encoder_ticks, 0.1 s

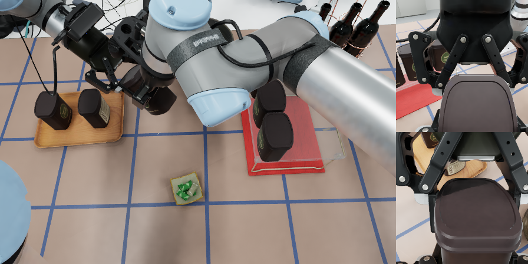R joints 119 -72 83 -122 -80 -30, 530 128 298, 20 34 -92, 86 -50 0, 65. L joints -81 -116 -69 -133 49 149, 542 150 315, -44 -75 -50, -86 50 1, 71. Camera 183 1 804, 42 3 -91, -1 -100 -4
3397,1225,2994,657,1142,1711,65,1130,730,1263,536,2601,3738,71

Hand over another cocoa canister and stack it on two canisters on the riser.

3397,1225,2995,656,1142,1711,25,1130,730,1263,536,2601,3738,87
